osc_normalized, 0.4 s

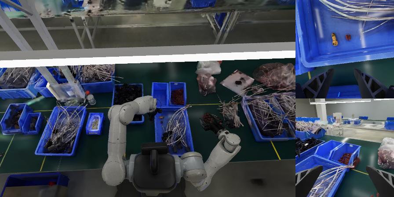R 359 -401 275, 88 37 -28, 39 -92 1, 82. L 470 -31 128, 10 -15 -98, -97 19 -13, 39. Camera -157 36 1321, 56 -2 -83, -4 -100 -1

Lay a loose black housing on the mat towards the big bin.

[0.000, 0.000, 0.000, 0.000, 0.000, 0.000, -1.00, 0.046, 0.281, -0.037, 0.084, 0.016, -0.158, 0.05]
